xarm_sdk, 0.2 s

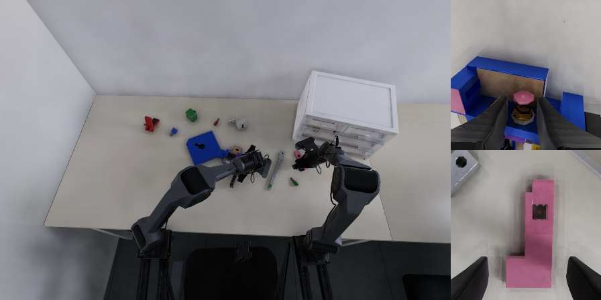R 345 -315 28, 22 11 -97, 40 -91 -1, 65. L 326 -42 39, 33 15 -93, -91 33 -26, 23. Camera -93 13 992, 46 2 -89, 3 -100 -1
right.set_servo_cartesian([345.1, -315.4, 27.9, -179.2, -14.3, 23.7])
right.set_gripper_position(559)
left.set_servo_cartesian([326.0, -41.8, 38.7, -164.3, 14.0, -106.3])
left.set_gripper_position(201)

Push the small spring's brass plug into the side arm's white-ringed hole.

right.set_servo_cartesian([349.0, -314.4, 21.9, -179.6, -14.8, 24.2])
right.set_gripper_position(569)
left.set_servo_cartesian([325.9, -41.8, 38.6, -164.3, 14.0, -106.3])
